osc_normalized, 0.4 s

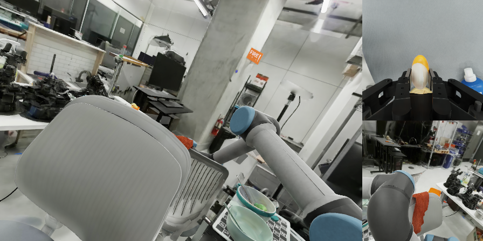R 691 -287 -114, 2 14 -99, -9 -99 -14, 26. Camera 305 605 520, 46 -85 -24, -75 -52 41

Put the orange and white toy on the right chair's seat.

[0.001, -0.001, -0.107, 0.000, 0.000, 0.000, 1.00]
